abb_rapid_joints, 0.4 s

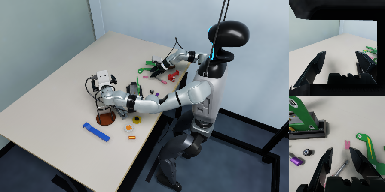R joints -32 -52 21 -8 51 50 6, 350 -120 53, 63 44 -63, 56 -83 -2, 43. L joints -64 37 7 53 -13 11 -60, 457 190 203, 75 -65 -14, -65 -76 0, 82. Camera -94 711 843, 35 -59 -73, -86 -52 1
T_ROB_R: MoveAbsJ [-31.9,-51.7,21.3,-8.3,51.1,50.4,5.9], vmax, fine, tool0;
T_ROB_R: g_MoveTo 42.9;
T_ROB_L: MoveAbsJ [-63.8,37.0,7.2,53.5,-13.2,10.8,-59.9], vmax, fine, tool0;
T_ROB_L: g_MoveTo 81.8;

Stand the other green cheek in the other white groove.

T_ROB_R: MoveAbsJ [-35.4,-58.1,20.4,4.1,48.4,47.9,16.8], vmax, fine, tool0;
T_ROB_R: g_MoveTo 41.8;
